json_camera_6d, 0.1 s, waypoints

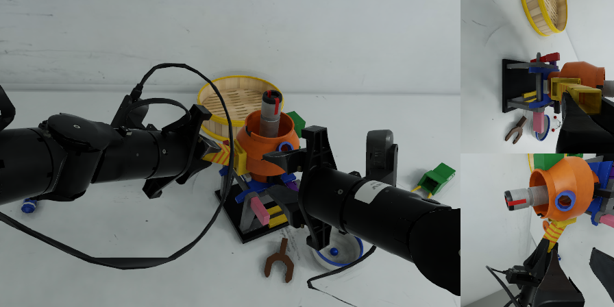R 60 27 431, -54 -21 81, 11 94 32, 43. L -34 -2 492, 54 -2 84, 54 -76 -36, 23. Camera 515, 1 -74 -67
{"right": {"position": [0.060, 0.027, 0.431], "rotation": [0.832, -0.265, 0.487, 0.114, 0.941, 0.317], "gripper": 0.043}, "left": {"position": [-0.034, -0.002, 0.492], "rotation": [-0.646, -0.647, 0.405, 0.535, -0.762, -0.364], "gripper": 0.023}}

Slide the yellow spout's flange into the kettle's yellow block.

{"right": {"position": [0.060, 0.026, 0.431], "rotation": [0.831, -0.268, 0.487, 0.120, 0.942, 0.314], "gripper": 0.043}, "left": {"position": [-0.034, -0.002, 0.492], "rotation": [-0.651, -0.643, 0.404, 0.537, -0.766, -0.354], "gripper": 0.022}}
